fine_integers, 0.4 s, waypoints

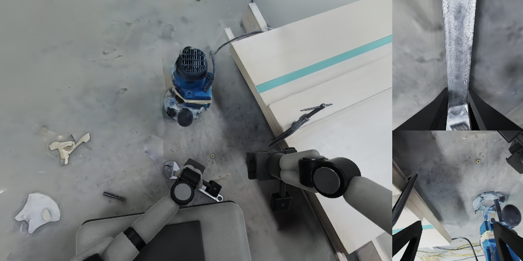R 289 -272 305, 33 0 -94, 0 100 0, 79. L 294 -100 14, 0 0 -100, -81 59 0, 20. Camera 182 8 978, 29 -16 -94, -13 -98 13
28910,-27250,30463,-20,28048,26,7876,29420,-10002,1435,14255,-27971,-43,2038

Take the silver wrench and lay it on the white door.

30477,-22760,30020,3682,30557,4356,6706,30360,-10010,2915,14244,-27985,-13,0
